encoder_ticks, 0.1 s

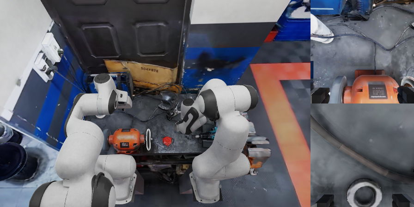R joints 4 21 5 -156 -25 167 45, 334 -183 20, -13 -8 -99, 56 -83 0, 66. L joints 1 -39 0 -160 1 120 46, 322 267 319, -1 2 -100, 0 -100 -2, 78. Camera -143 24 1181, 50 1 -87, -1 -100 -2
2089,2284,2103,271,1762,3953,2555,66,2060,1600,2044,233,2058,3409,2567,78

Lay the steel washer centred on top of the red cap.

2094,2292,2095,273,1754,3959,2558,66,2060,1600,2044,233,2058,3409,2567,78
